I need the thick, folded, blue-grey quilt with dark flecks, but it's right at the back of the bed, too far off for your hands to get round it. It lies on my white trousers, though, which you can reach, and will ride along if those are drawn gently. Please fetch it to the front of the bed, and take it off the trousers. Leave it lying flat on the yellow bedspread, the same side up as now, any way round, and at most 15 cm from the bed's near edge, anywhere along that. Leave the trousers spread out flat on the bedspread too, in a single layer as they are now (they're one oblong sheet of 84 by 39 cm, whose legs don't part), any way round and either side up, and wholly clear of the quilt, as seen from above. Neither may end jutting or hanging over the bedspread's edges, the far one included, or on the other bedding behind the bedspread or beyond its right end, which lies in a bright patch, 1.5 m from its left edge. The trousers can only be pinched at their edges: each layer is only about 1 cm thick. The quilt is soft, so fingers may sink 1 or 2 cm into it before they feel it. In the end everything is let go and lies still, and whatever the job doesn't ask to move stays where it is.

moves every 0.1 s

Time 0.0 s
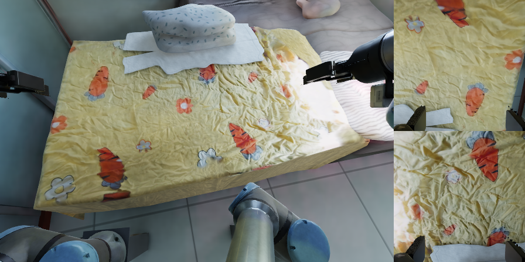C563 R583587330496588548400501491088 L404590317497588546400501491087

R500502504500501500460 L502502504500498500460
R500504508499503501460 L505504508499497499460
R499510519498507502460 L511510518498492498460
R498515528497510502471 L516513526498489497474
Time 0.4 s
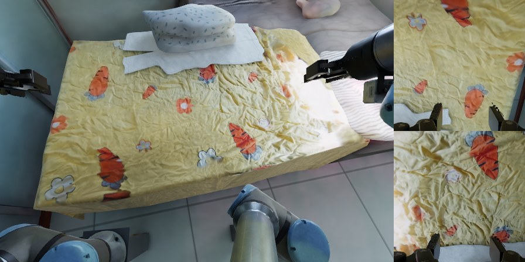C563 R583589334498588547400500496052 L407592321495589545401503484050

R497522543495515503486 L525520540497483496489
R497528552494518504500 L530524549496480494500
R497531559494520505500 L535529556495476493500
R497530560494520505500 L535530556496476494500
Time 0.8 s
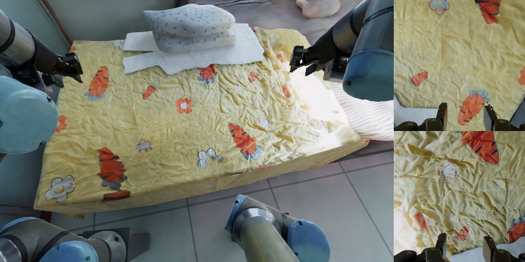C563 R582600353503591540402495519044 L418601338491592538409508459044

R497531561494521505500 L535531556495476494500
R497531562494521505500 L535531556495476494500
R496532561494521504500 L535531557495476493500
R496533560494520505500 L535532556496476494500
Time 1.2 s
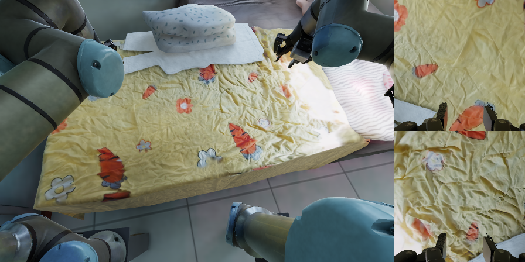C563 R581612376507595531411492545044 L431613359488595529427511432044

R496534560494520505500 L534533556496477494500
R497534560494520505500 L534534556495477494500
R496535560493520504500 L534535556495477493500
R496536559493520504500 L534536555495477494500
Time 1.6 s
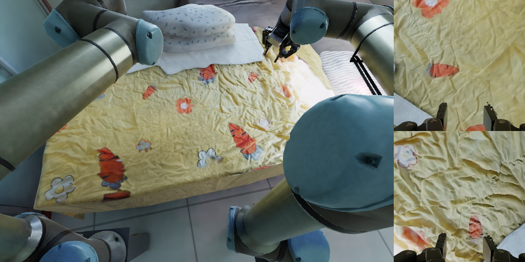C563 R580625398508597521426491567044 L443626379488597519451511413044

R496537559494520504500 L533537554496477494500
R497538559494520505500 L533537554495477494500
R497540558494519505500 L532539554495478494500
R496541557494519505500 L531540554495478494500
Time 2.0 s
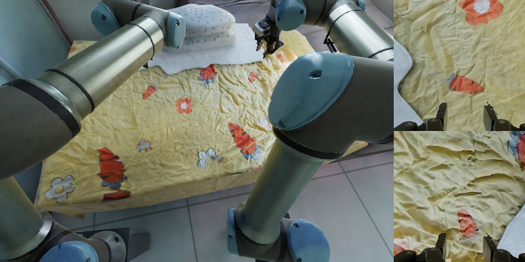C563 R579639419506599512446493584044 L456639399491599510479508403044

R495543556495518504500 L530542553496479495500
R495544555495518504500 L530543551496479495500
R496547553495516504500 L528546549496481495500
R496548552495516504500 L526549548496482495500
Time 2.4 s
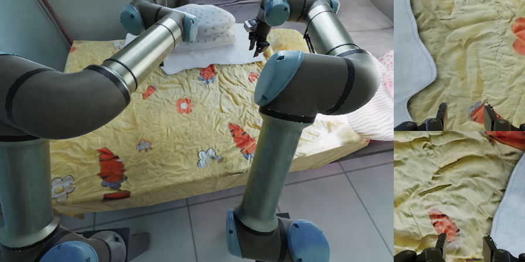C563 R577655440503600504466497594044 L467655418496600504505504400044

R497548544496513503500 L521548541497485496500
R497545537496511502500 L517545535497488497500
R497539525498506501500 L510538524498492498500
R498534519499504501500 L506534519499495499500
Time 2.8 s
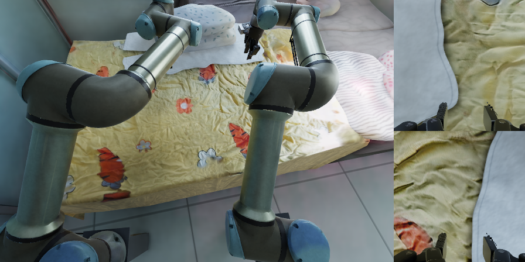C563 R577669452501600500478500598044 L472669430499600500519500402044

R498524510 L502524510
R499517508 L502517507
R500508503 L500508502
R500503502 L500504501
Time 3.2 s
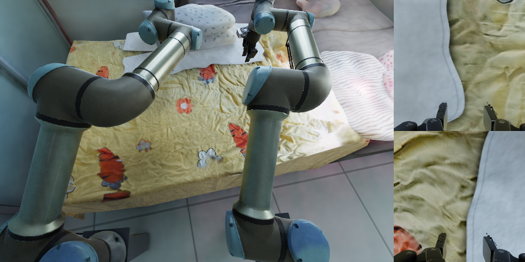C563 R577676454500600500479500598044 L473676432499600500520500402044

hold
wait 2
R497503501 L499503501
R496506502 L499506502
R493513503 L498514503
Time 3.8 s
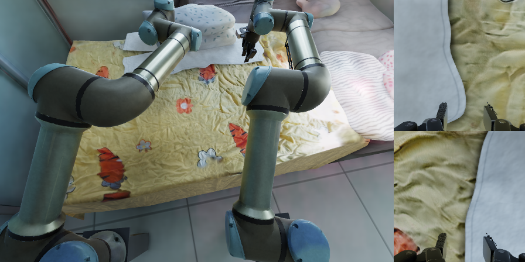C563 R576677455500600500479500598044 L473677433499600500521500402044

R492519504 L498521503500499500500
R492520504 L498522503
R494519502 L498521501
R497515501 L499517500
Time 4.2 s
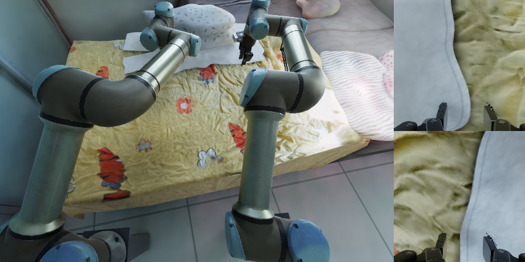C563 R573683456500600501479499598044 L472683434500600501522501402044

R498515500 L499515500
R499511500 L500510500
R499508499 L500508500
R499506498 L500504499
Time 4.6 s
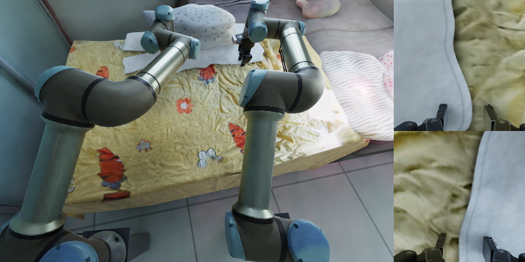C563 R573686457500600501479499598044 L472687434500600501522501402044

R499505498 L500504499
R499503498 L500503499
R499503498 L500503499
R499503498 L500503499
R499503498 L500503499
R499503498 L500503499
R499503498 L500503499
R499503498 L500503499
R499503498 L500503499
R499503498 L500503499
R499503498 L500503499
R499503498 L500503499
R499503498499499500460 L500503499499500500460
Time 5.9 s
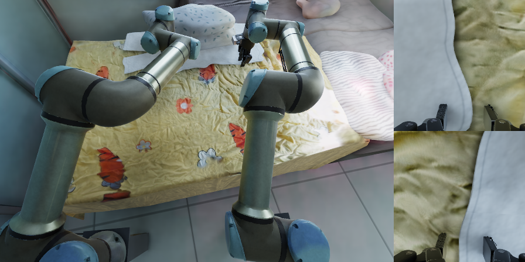C563 R573687457500600501479499598044 L472687434500600501522501402043

R499503498499499500460 L500503499499500500460
R499503498499499500460 L500503498499500500460
R500504497498500500471 L500505497499500500474
R500504499498500500485 L499503495499500500481
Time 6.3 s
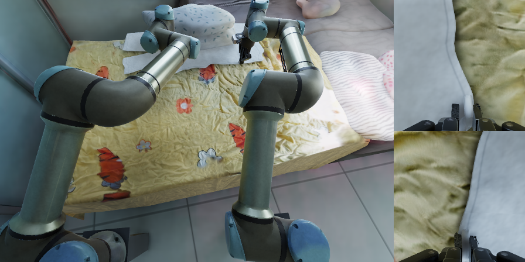C563 R573686457500600501478499598010 L472686434500600501522501402017

R500504498498500500490 L499503497499500500483
R500503499499500500490 L499502497499500500483
R500503499500500500490 L499502498499500500483
R500502499 L499502498
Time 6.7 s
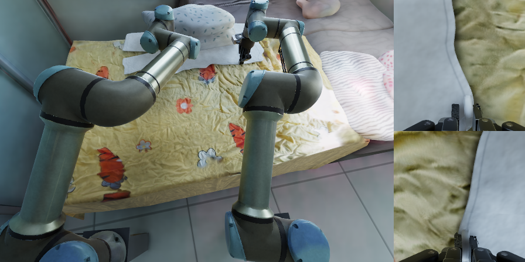C563 R573686457500600500478500598010 L472686433500600500522500402017

L499502498
L499502498
L499502498
L499502498
L499502498
L499502498
L499502498
L499502498
L499502498
L499502498
L499502498
L499502498
L499502498
L499502498
L499502498
L499502498
R500500499 L499500498
R500498499 L499499498
R500497499 L499497498
R500496499 L499496499
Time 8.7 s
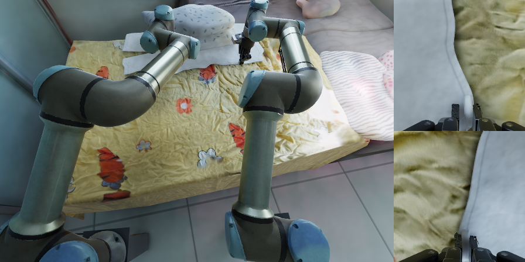C563 R573686457500600500478500598010 L472686433500600500522500402016

R500495500 L499496500
R501495500 L499495500
R501496500 L500496500
R501498500 L500497500
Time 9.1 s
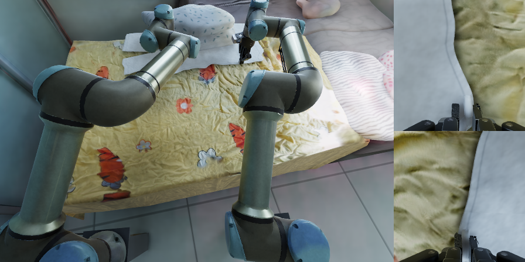C563 R573685457500600500478500598010 L472686433500600500522500402016

R500498500 L499498500
R500498500 L499498500
R501498500 L499498500
hold
hold
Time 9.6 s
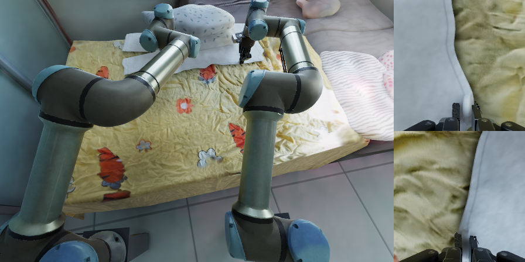C563 R573685457500600500478500598010 L472685433500600500522500402015

hold
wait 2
R501499499 L500500499
R501499498 L501500497
R502499495 L502499492
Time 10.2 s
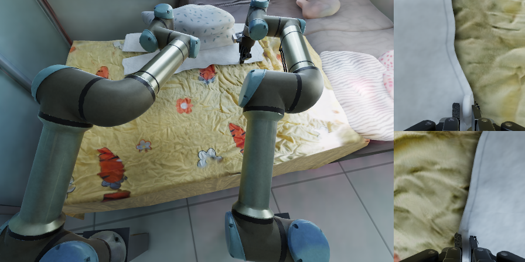C563 R573684456500600500478500598010 L472685432500600500522500402015

R503499492500499500491 L503498489500499501490
R504498488 L505497484
R505498487500498500491 L506497481500498500490
R505498483 L507497475500498500490
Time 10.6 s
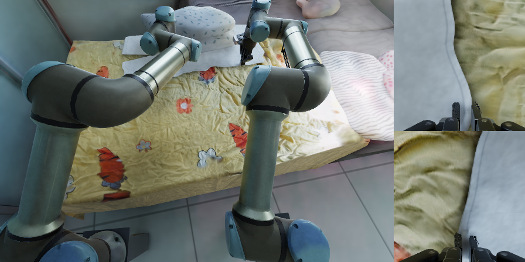C563 R574684452500600500477500597010 L473684427499600500523500403015

R506498481500497500491 L508497472500497500490
R506498478 L509498469500497500490
R507499478500497500491 L509498468501497500490
R507500477500497500491 L510499467500497500490
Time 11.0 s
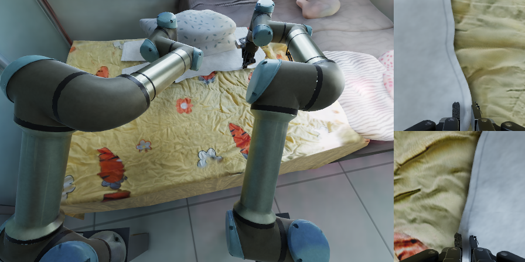C563 R575683445500600500474500597009 L476684416499600500526500404015

R507500477500497500491 L510498466500497500490
R507500477500497500491 L510499467500497500490
R507500476500497500491 L510499466500497499490
R507500476500497500491 L510500467500497500490
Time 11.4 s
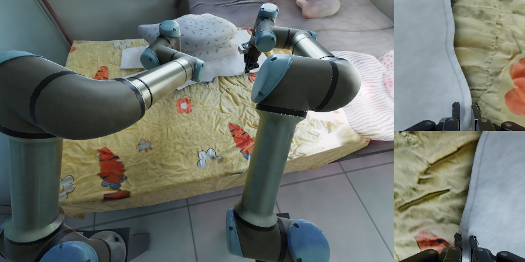C563 R578683435500600500469500595009 L480683402500600500530500405015

R506500476500497500491 L510499466500497500490
R506500477 L510499467501497500490
R506500477500497500491 L509499467500497500490
R506500478 L509500468500497500490
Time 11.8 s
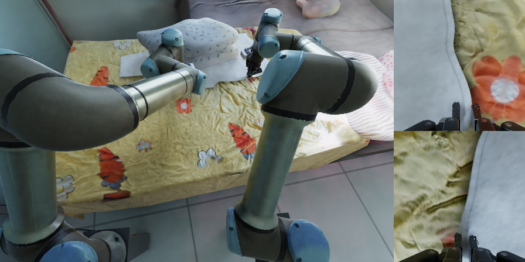C563 R579683428500600500467500594009 L482683392500600500534500406015

R506501478500497500491 L509500469500497500490
R505501481 L508500473
R505501483500497500491 L507500476500497500490
R504500488 L506500482
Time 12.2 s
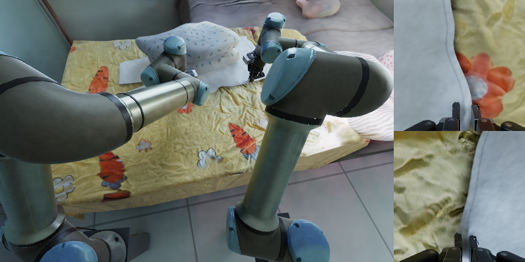C563 R581683420500600500464500593009 L485683381500600500536500407015

R503500490 L505500485
R502500493 L503500490
R502501495 L503500492
R501501498 L502500496
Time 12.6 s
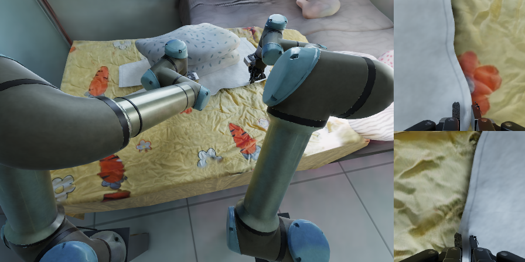C563 R582683417500600500462500593009 L486683377499600500538500407015

L501500498
hold
hold
R501501500500499500540 L500500500500499500540
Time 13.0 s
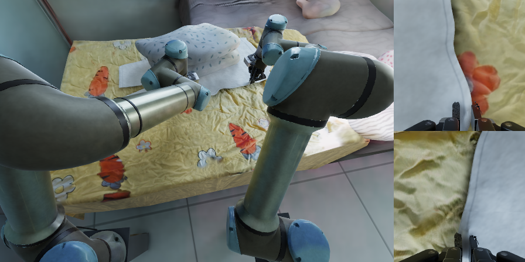C563 R582683417500600500462500593009 L486683377499600500538500407015

R501501500500499500540 L500500500500499500540
R500500500500499500540 L500500500500499500540
R498501499500500500540 L502500500500500500540
R498501499500500500540 L502500500500500500540
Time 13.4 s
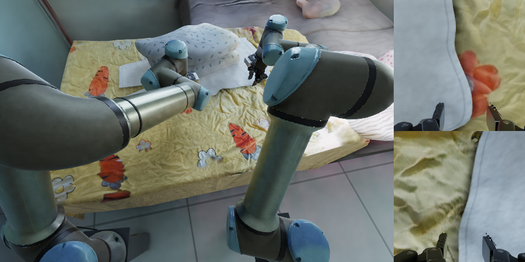C563 R582683417500600500462500592042 L486683377499600500538500408050

R499500500500500500540 L501500500500500500537
R499499501500500500533 L501500500500500500525
R499499500500500500521 L500500500500500500513
R500499501500500500510
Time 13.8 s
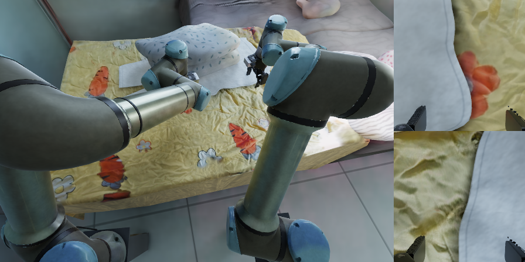C563 R582683417500600500462500592087 L486683376499600500538500408087

hold
hold
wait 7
R500496500 L500495500
R499491500501500501500 L499489501501501499500
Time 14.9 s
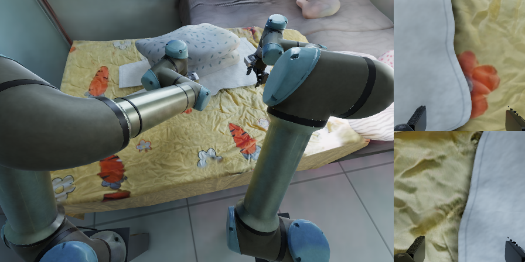C563 R582682417500600500462500593087 L486682376499600500538500408087

R498480500504500502500 L493476502504503498500
R496471500507500503500 L488467503506505496500
R492464499512499505500 L473459506511509494500
R489462500516499507500 L462457510514512492500
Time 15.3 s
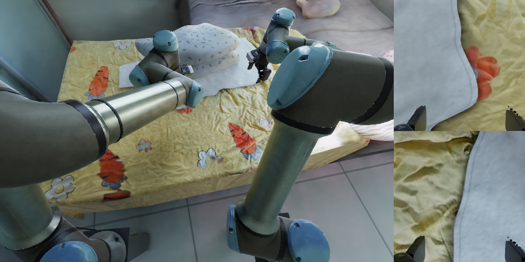C563 R580672418495599510462489592087 L480670378506599510531507405087

R486463500520499509500 L450459515518515491500
R484467501521499510500 L447464518519516491500
R483471501522499510500 L445471522521517490500
R483474502522499510500 L446474523521517490500
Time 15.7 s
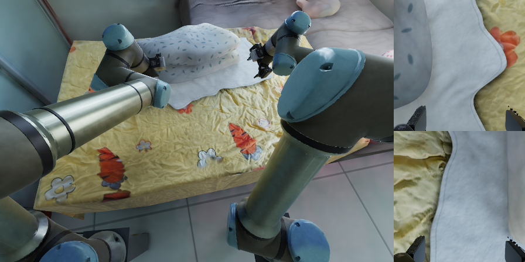C563 R574660418483592537464460584087 L461658386522592531513529405087

R483478503521499510500 L448479526520517490500
R483480504521499510500 L449481528520517490500
R482482504521499510500 L451486533520517490500
R482484505522499510500 L452487535520517490500
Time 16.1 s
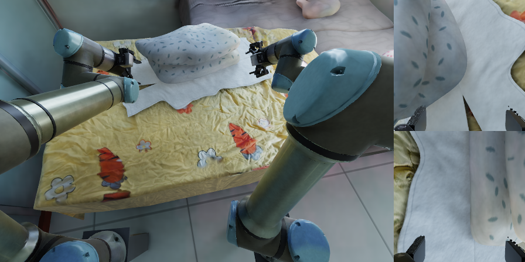C563 R568653420472575560469434569087 L442651397542578546499552414087

R482486506522499510500 L455490540520517490500
R482490507521499510500 L456492542520517490500
R481492509520499510500 L461496547519516490500
R481494511520499510500 L464498549519516490500
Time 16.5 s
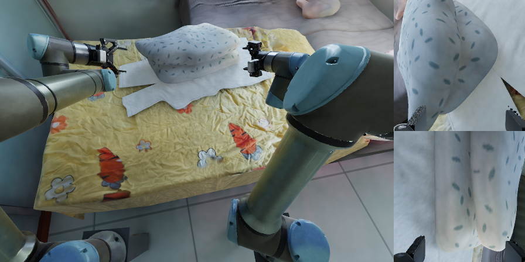C563 R562648424463552577478414547087 L427647413562558553490572431087

R481496513519499509500 L473502554518515491500
R481498515519499509500 L478504557518515491500
R481500518515499507500 L490508554514512493500
R483502519512499506500 L496511549511510494500
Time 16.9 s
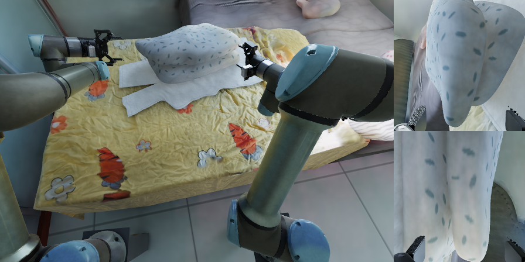C563 R555648430458529586487404527087 L420648433576540551489586450087

R486503517507499504500 L507512537506506497500
R488503516505499503500 L510512529504504498500
R491502512 L512510516
R494502509 L510508510
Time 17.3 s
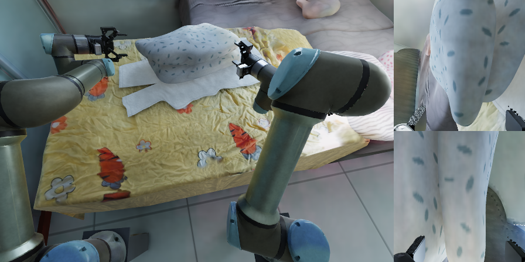C563 R552649435457523587490403521087 L423652443580535549488589455087

R497501503 L506504504
R498501501 L503503502
L501502500
L501502500
L501502500
L500502500
hold
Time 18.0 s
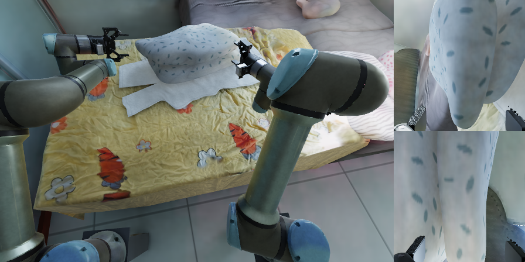C563 R551649436457523587490403521087 L424652444580535549488589455087

hold
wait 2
R498500502501501500500 L503502502501500499500
R496500504 L506503504
R491501512 L514506508501501499500
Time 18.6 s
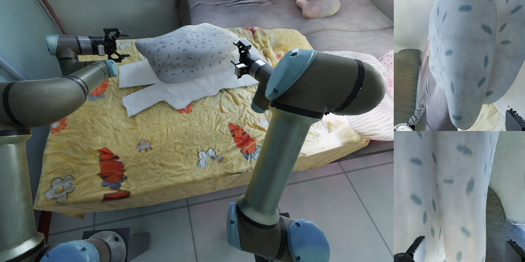C563 R550649437457522588490403520087 L426654445580534549489589456087

R488502519501500499500 L519508511
R486504525 L524510515
R486506527 L526510516501500499500
R487506525 L524509515
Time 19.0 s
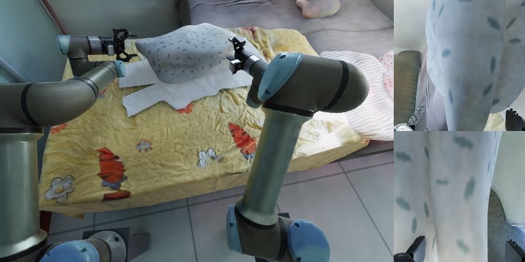C563 R546650444457522588489402519087 L433657449581534549489589456087

R488506523 L521509512
R492505518 L516507510
R493504516 L514506508
R496503510 L510503506
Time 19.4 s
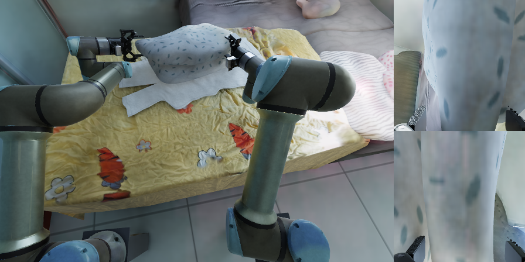C563 R542652452457522588489402519087 L440660453581533549490590457087

R497502508 L507502504
R499501504 L503500502
R499500502
hold
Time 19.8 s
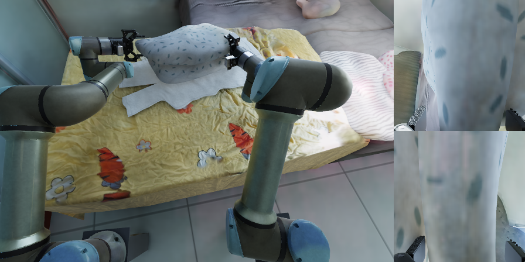C563 R542653453457522588489402519087 L441660454581533549490590457087

hold
hold
R500500500500500499460 L500499500500500500460
R500500500500500499460 L500499500500500500460
R500500500500500499460 L500499500500500500460
